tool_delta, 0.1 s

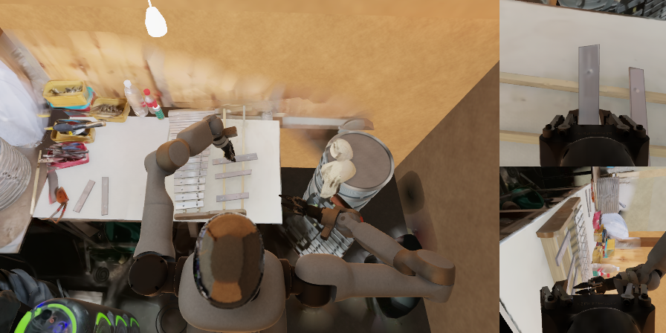R 162 1205 481, -86 25 45, -23 -97 10, 74. L -50 1324 756, 31 95 4, 13 0 -99, 34. Camera 1385, 2 88 47, 100 -2 0

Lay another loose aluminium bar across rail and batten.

R500500500500500500501 L500500500500500500513
